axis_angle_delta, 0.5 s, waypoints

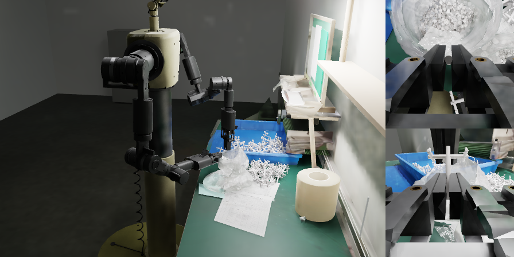R 347 89 117, 57 82 -10, 82 -57 0, 3. L 388 155 139, 1 -2 -100, 57 -82 2, 6. Base. Camera 471 -1573 869, -14 93 -34, 99 15 0

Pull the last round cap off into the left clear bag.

right position: 4.4 -1.9 1.9; rotation: 0.38 0.90 -0.23 27.4; gripper: 0.0
left position: 1.8 0.2 -5.6; rotation: 0.30 -0.55 -0.78 22.6; gripper: 0.1
base: 0.0 0.0 0.0
